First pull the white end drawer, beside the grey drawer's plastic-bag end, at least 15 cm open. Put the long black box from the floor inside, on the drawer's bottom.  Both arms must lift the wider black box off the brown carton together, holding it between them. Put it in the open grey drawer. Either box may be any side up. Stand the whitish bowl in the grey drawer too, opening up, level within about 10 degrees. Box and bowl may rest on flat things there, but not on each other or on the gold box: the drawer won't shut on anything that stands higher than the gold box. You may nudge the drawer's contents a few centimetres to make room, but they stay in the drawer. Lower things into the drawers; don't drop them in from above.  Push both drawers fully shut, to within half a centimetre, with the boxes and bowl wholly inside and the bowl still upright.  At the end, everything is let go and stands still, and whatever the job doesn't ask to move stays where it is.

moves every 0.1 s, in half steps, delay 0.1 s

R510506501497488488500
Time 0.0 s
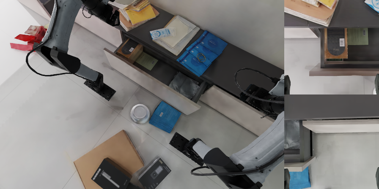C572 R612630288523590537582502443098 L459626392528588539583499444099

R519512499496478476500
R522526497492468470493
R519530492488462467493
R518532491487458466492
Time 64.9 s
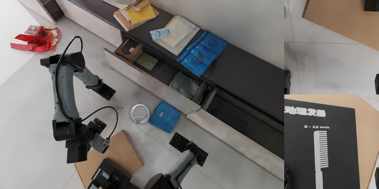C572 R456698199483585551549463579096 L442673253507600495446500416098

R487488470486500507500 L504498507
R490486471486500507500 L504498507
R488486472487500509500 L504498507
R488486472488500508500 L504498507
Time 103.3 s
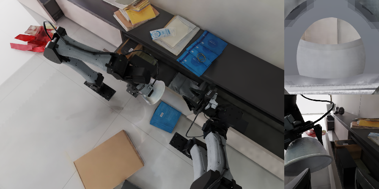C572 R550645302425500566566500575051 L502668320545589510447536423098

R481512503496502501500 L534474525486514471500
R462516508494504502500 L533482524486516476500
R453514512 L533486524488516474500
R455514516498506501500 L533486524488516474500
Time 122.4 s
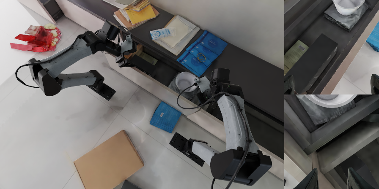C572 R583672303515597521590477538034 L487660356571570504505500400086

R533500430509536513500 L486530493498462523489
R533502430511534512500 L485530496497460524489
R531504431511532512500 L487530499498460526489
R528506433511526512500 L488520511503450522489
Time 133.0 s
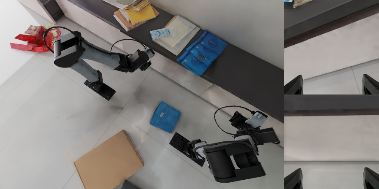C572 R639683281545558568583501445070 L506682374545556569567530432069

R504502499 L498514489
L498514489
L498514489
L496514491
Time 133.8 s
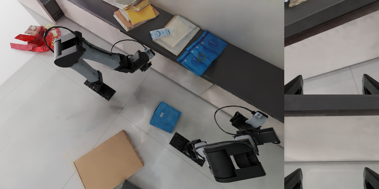C572 R640683281546558568583500444070 L506682373546556569566529431069

L493510497
L493512497
L493512497
L493512497
L493510497
L493510497
L493510497
L493510497
L494508499
L494508499
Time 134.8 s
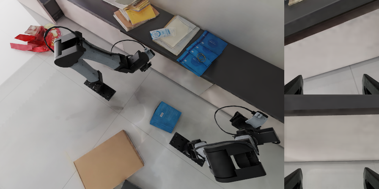C572 R640683281546558567582501443070 L506682373546556569566530431069

L494508499
L494508499
L494508499
L494508499
L497506499
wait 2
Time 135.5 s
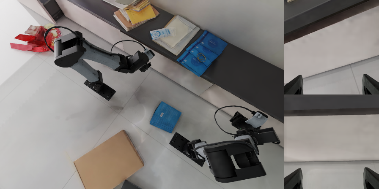C572 R640683281546558567582501443070 L505683373545557568566530431069

hold
hold
hold
hold
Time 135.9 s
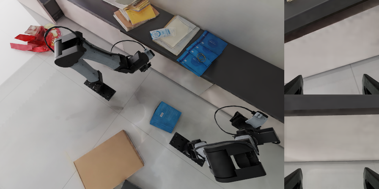C572 R640683281546558567582501443070 L505683373545557568566530431069

hold
hold
hold
hold
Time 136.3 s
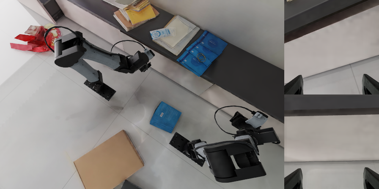C572 R640683281546558567582501443070 L505683373545557568566530431069

hold
hold
hold
hold
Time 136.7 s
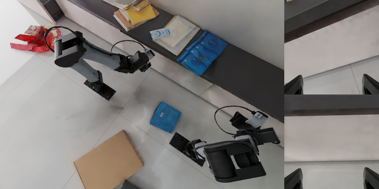C572 R640683281546558567582501443070 L505683373545557568566530431069

done
